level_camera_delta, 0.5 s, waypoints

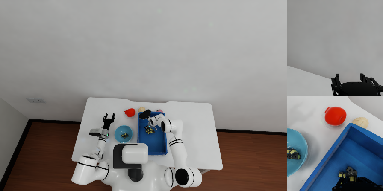R 51 1330 534, -13 96 23, 81 -3 59, 14. L -264 1263 610, 15 6 99, 92 -36 -12, 62. Camera 1417, 1 84 54, 100 -1 0

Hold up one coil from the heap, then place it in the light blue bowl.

R473365480489513498486
